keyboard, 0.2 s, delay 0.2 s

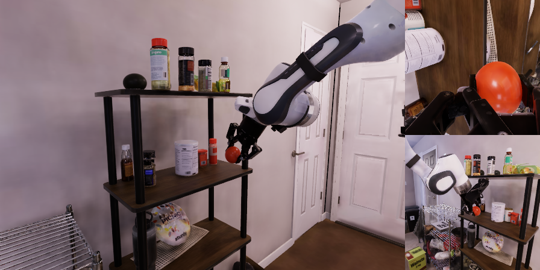R 107 182 768, -40 82 42, 54 58 -61, 51. Camera 308, 0 14 99, 100 1 0

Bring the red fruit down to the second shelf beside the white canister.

> a15 f12 w15 x40
